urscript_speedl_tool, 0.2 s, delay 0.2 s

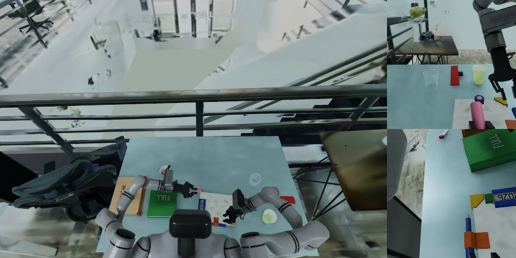R 147 1117 251, -59 79 -15, 11 26 96, 26. L -23 1052 380, 92 40 -2, -2 0 -100, 18. Camera 1233, -2 78 62, 100 3 0

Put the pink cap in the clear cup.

speedl(in_tool([0.114, 0.071, -0.036, -0.07, 0.26, -0.18]), a=5) # right
rq_move(151) # right
speedl(in_tool([0.000, 0.000, 0.000, 0.00, 0.00, 0.00]), a=5) # left
rq_move(255) # left
